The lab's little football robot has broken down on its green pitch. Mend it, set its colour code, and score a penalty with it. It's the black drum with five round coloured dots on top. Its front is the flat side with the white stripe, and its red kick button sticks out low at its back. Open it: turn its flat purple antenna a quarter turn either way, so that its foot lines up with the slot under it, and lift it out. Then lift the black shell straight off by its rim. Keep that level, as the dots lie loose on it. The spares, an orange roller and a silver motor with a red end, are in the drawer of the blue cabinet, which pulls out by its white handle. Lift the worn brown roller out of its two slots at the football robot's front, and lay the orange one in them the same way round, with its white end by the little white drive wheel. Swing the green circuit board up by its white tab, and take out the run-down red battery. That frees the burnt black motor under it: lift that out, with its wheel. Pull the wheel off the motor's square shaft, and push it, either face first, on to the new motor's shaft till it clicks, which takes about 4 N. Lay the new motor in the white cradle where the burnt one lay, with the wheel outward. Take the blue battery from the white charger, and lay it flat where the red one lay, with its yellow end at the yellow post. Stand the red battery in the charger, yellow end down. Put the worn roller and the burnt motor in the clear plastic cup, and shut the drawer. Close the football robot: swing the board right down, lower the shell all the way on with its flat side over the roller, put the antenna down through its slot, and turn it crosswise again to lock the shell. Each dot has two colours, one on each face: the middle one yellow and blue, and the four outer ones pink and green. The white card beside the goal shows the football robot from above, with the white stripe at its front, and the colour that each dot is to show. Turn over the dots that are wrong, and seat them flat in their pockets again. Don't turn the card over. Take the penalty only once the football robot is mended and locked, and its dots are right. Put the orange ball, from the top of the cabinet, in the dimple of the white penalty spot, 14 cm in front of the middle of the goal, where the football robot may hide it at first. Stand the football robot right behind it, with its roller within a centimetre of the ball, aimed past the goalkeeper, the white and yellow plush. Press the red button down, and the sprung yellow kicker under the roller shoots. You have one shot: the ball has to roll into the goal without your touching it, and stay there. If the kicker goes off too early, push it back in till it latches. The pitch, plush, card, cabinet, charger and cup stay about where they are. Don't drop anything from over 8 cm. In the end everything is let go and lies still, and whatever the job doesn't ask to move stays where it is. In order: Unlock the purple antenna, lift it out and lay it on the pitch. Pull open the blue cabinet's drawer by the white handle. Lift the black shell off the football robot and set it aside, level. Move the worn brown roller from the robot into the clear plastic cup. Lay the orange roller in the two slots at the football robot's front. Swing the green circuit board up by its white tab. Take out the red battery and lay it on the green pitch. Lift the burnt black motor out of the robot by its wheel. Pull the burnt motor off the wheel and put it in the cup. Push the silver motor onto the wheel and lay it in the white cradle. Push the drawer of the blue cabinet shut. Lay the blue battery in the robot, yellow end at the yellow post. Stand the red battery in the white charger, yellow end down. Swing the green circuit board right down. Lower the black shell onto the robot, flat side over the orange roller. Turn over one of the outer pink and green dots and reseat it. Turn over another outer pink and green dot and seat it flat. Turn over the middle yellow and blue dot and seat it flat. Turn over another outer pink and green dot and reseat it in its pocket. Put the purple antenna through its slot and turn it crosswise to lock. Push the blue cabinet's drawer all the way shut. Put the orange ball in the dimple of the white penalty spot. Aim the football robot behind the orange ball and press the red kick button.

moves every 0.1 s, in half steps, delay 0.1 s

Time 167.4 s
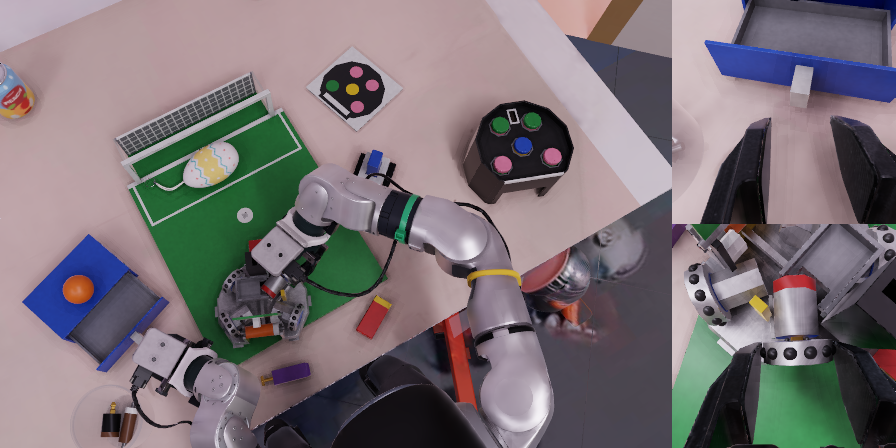C571 R479719303466585460426501567041e536669301 L432719276429559537545498589033e477711224

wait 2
R501504498
R500510500
R500514500503500499490
R499516502
R502518501
R500500500500500500490
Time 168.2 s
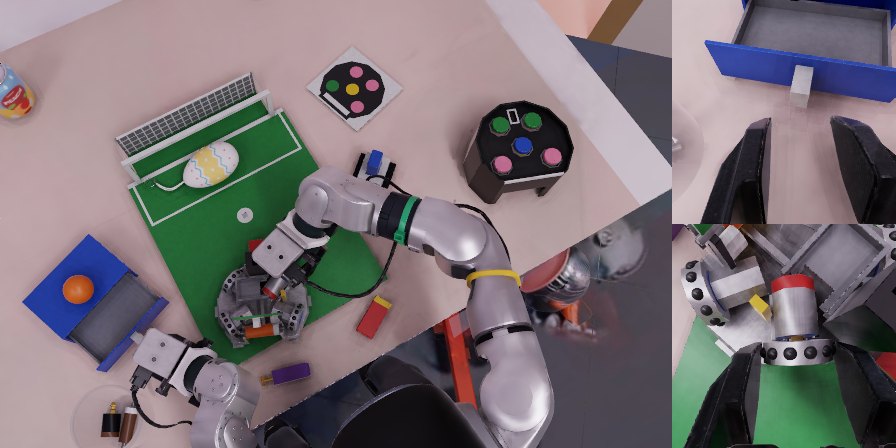C571 R479720303466585460425500566041e536670300 L432719276429559537545498589033e477711224

R500500500
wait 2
R502500501
R505500503
R503500502
R503500502
R503504502
R503508502
R504514505
R503518502
R503522502
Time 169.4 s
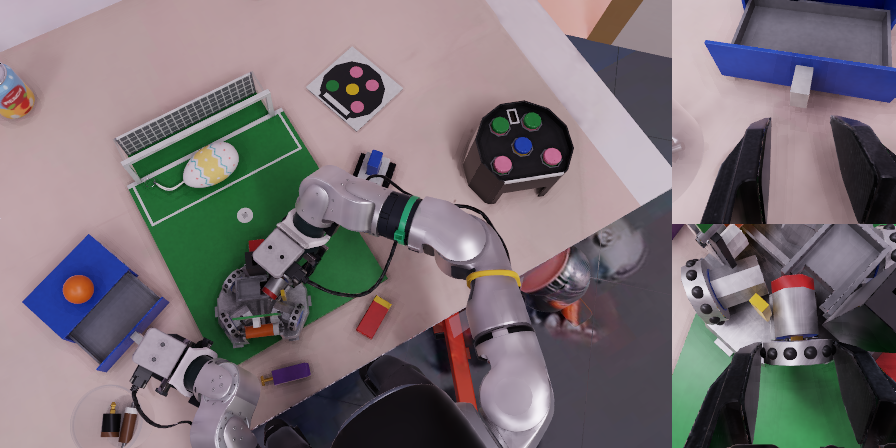C571 R479720303465585460424500565041e536670300 L432719276429559537545498589033e477711224

R504526500
R500500500500500500490
hold
hold
hold
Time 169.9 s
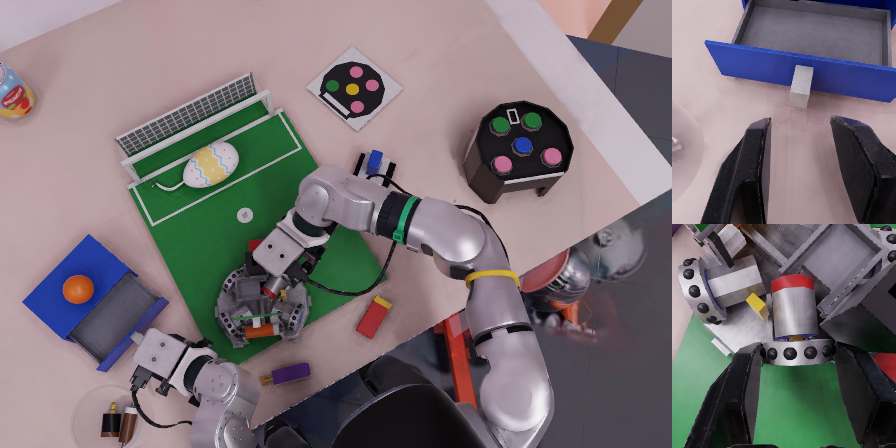C571 R478720303465585460424499565041e536670300 L432719276429559537545498589033e477711224

hold
R503496502
R504492500
R507492500
R509492501
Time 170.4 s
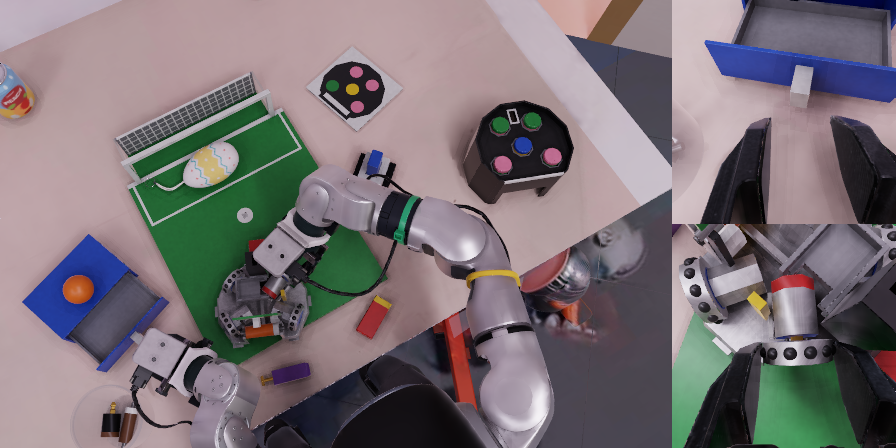C571 R479720304465585460425500566041e536670300 L432719276429559537545498589033e477711224

R503490499
R498492499
R497494498
R497492501
R496492500
R496494500
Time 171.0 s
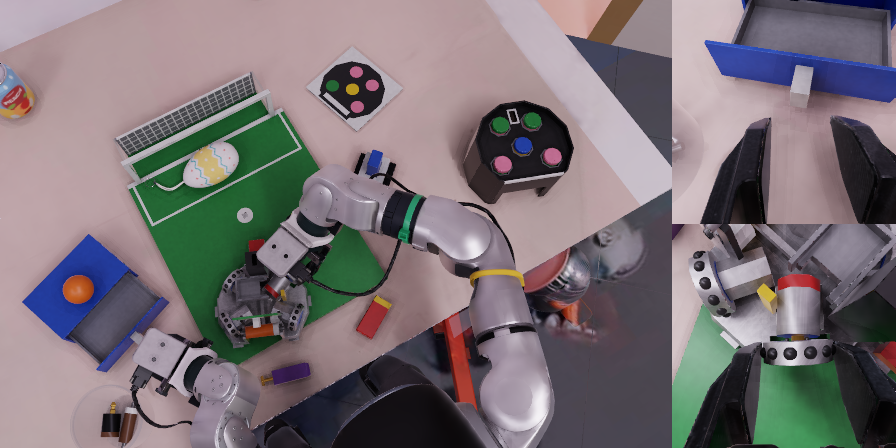C571 R480720303466585460424500565041e538670301 L432719276429559537545498589033e477711224

R497494501
R497494501
R497496501
hold
hold
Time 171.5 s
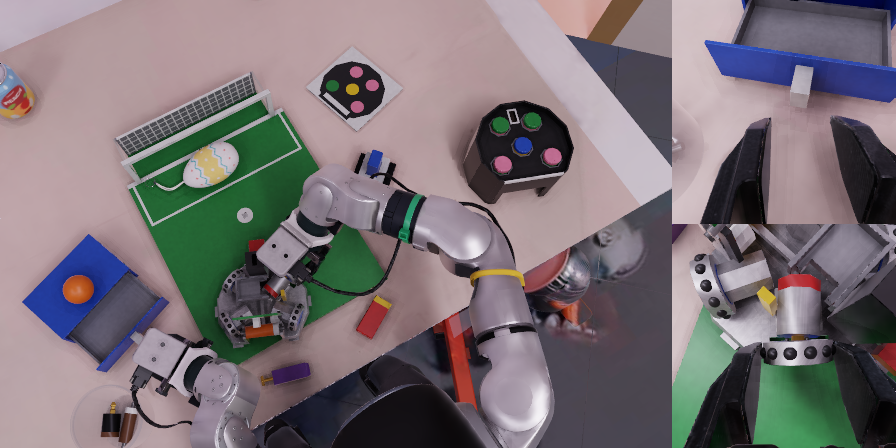C571 R480719303465585460424500565041e537670301 L432719276429559537545498589033e477711224

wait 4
R497500501504498498490
R496502502506498494490
R498508503507498493490
R504516505504500493490
R505520503503500495490
R503520502
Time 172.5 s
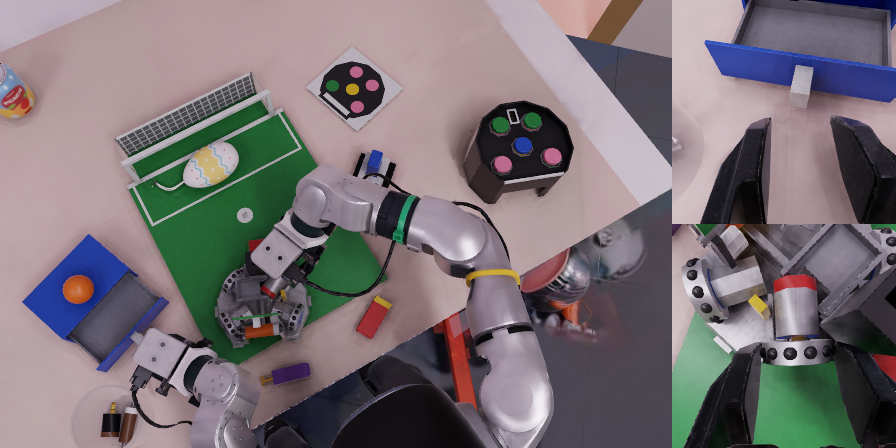C571 R478719304467586462423499564041e536669300 L432719276429559537545498589033e477711224

R504522500
R504522500
R506520499
R506520499
R500500500500500500490
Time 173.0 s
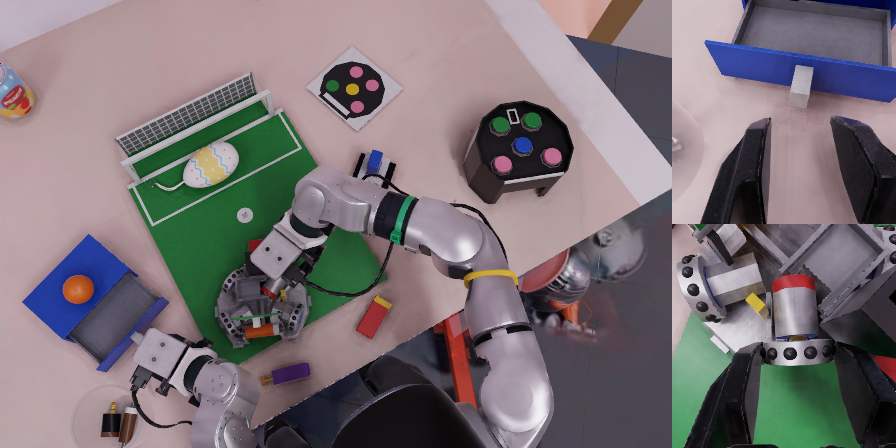C571 R478720304467586462423499564041e535670300 L432719276429559537545498589033e477711224

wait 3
R503498499
R506494499500502500490
R511494502
R512496500
R507504500
R506510499
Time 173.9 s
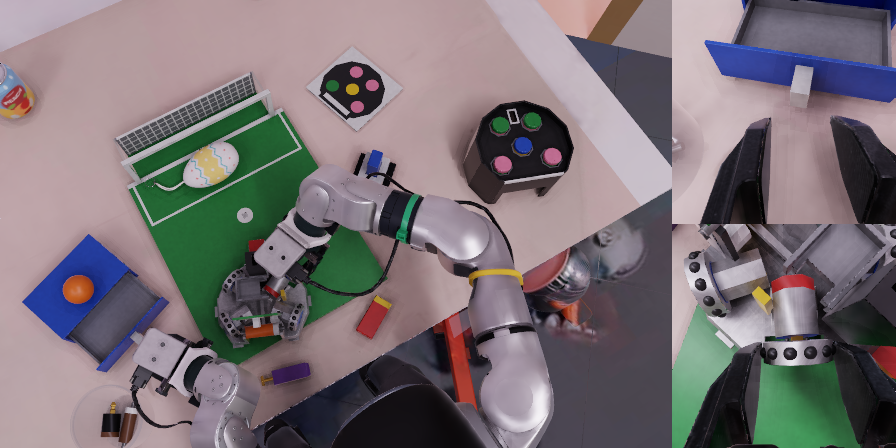C571 R480719304466586463423498564041e537669301 L432719276429559537545498589033e477711224

R503518499
R503520499
R503522499
R504522500
R504518498
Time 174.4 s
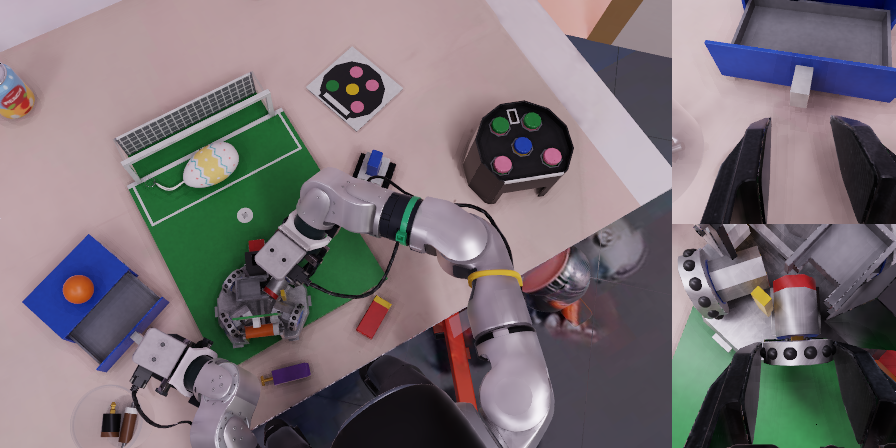C571 R479721303466586462423498564041e537670301 L432719276429559537545498589033e477711224

R504512500
R506510499
R506508499
R506508499
R506508501
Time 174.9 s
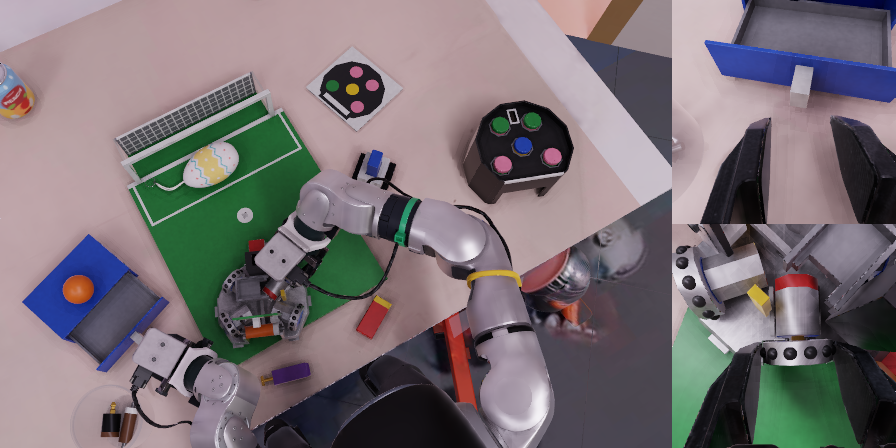C571 R479722303465586462424498565041e536671300 L432719276429559537545498589033e477711224

R504506500
R503504499
R503504499
R503504499
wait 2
R503504499
hold
R503502499499502497514 L484508511
R501502498499502497510 L467516522
R502502501501502498508 L453518530
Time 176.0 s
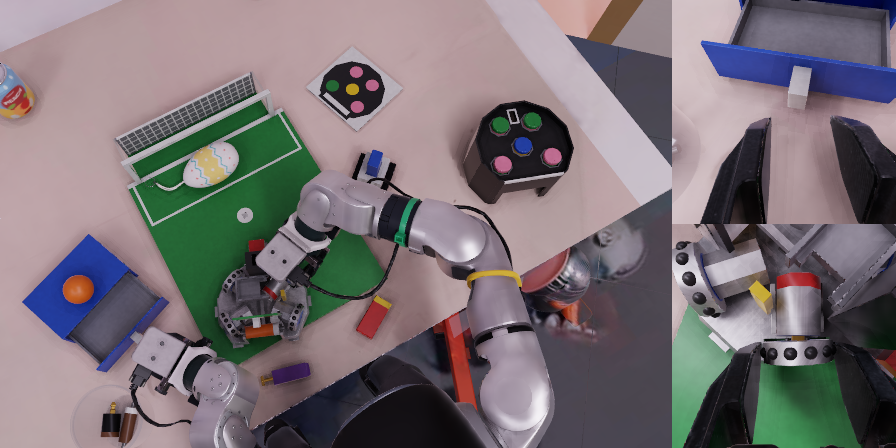C571 R480723304467586463424499565046e537671300 L431720277429560538545498589033e476711224

R496494500 L450516532499498502500
R505470510 L447510533
R516448524501502503500 L444504534
R509432524498516508500 L443502535
R494428513492530514500 L443500535
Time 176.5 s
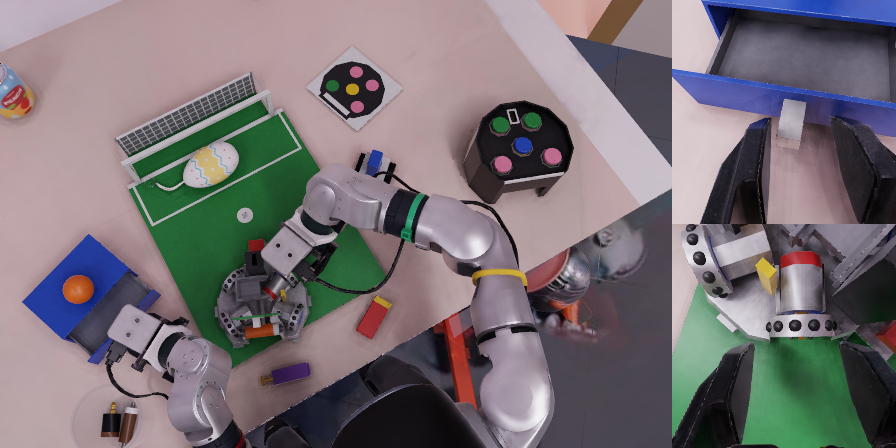C571 R482720306467587464425499566050e539669301 L421723285429560538546498589033e470708229

R483436501491540515500 L453500527
R478442498491542515500 L462500519
R474450496493542512500 L471498513
R473454498494544510500 L474494512
R473462498492544505489 L479490508
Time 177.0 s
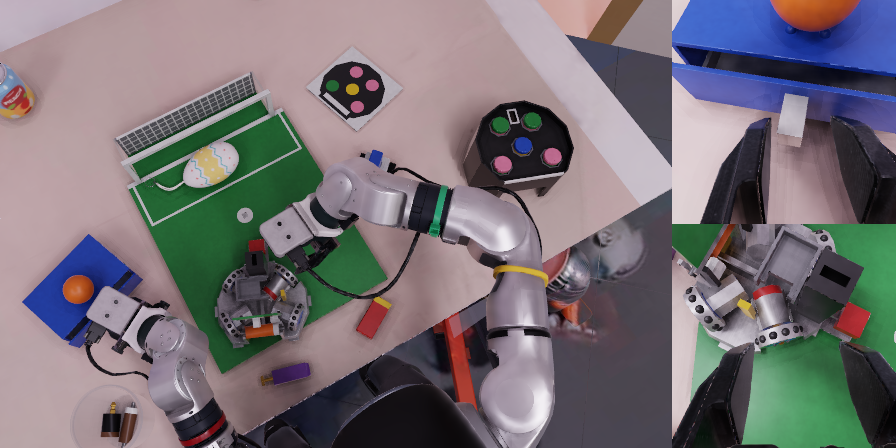C571 R480709308451582472447497585050e545663302 L414724291430561537546499589033e465704234

R476468497493546500489 L485490505
R475478499495544492493 L490488501
R474488496497542486500 L490488501
R479496499498532487500 L499480497
R489500503499524490500 L506474494
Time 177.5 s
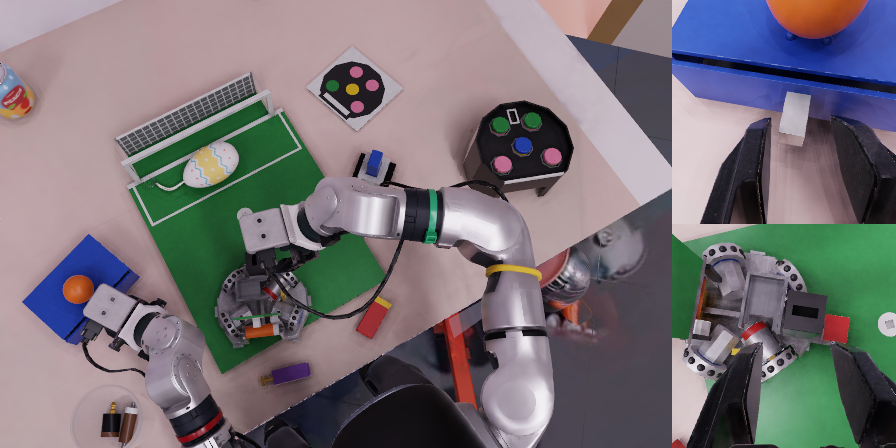C571 R475706307448584486476501597040e542661302 L413724291430561537546499589033e464703235

R494498506500516493500 L513472494
R492494502501510494500 L518482494
R491494504500508496500 L516486493
R492494502500508496500 L513488494
R492494505502508497500 L513488494
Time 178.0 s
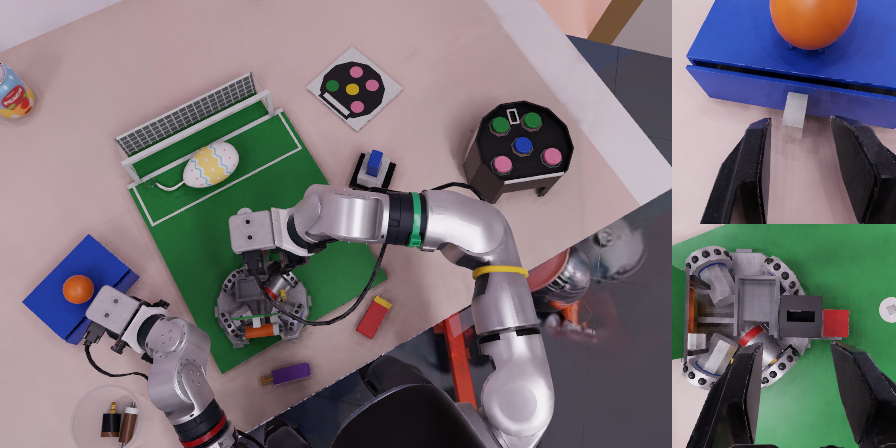C571 R474707307453588491486503599040e537660301 L416720290428559537545499589033e465704234

R492494502502508497500 L513490494
R492494502501506498500 L509492496
R494492501 L506494499
R496490502 L504496500
R494490501 L502498501
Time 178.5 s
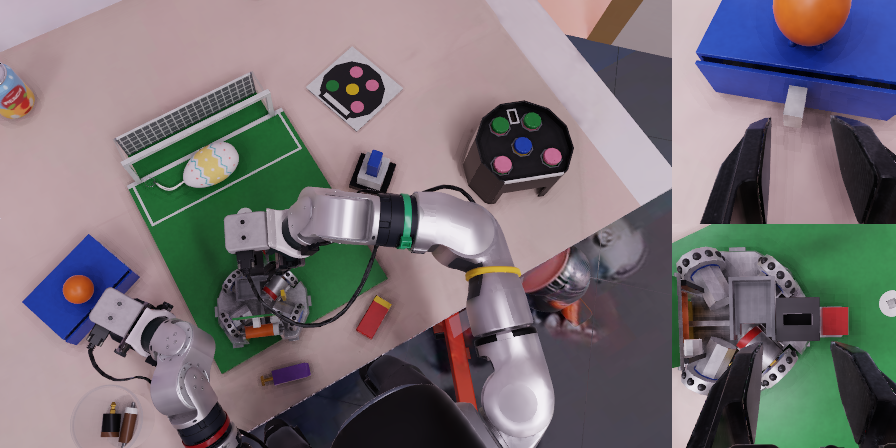C571 R473708307456590493490503599040e535660301 L417719289428559537545499589033e466704234

R494490501
R494490501
R497492501
R497496501
hold
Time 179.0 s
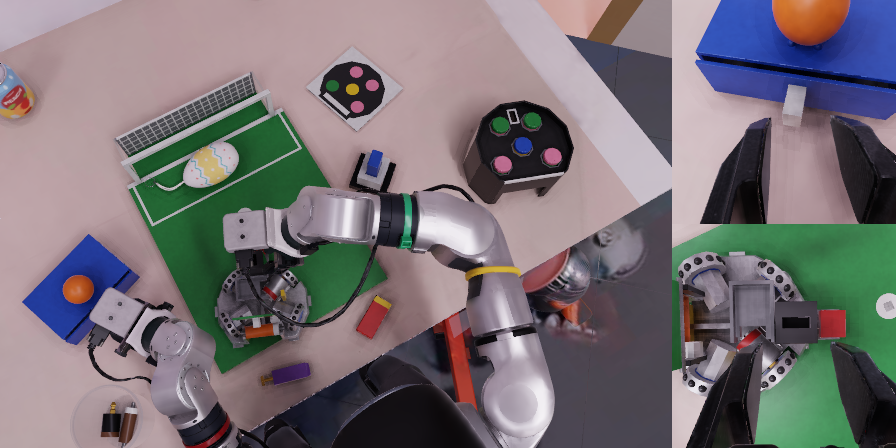C571 R473707307455589494490502599040e535660301 L418719289428559537545499589033e466704234

hold
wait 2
R491506499
R485512498502500501500
R482514498
R489516503
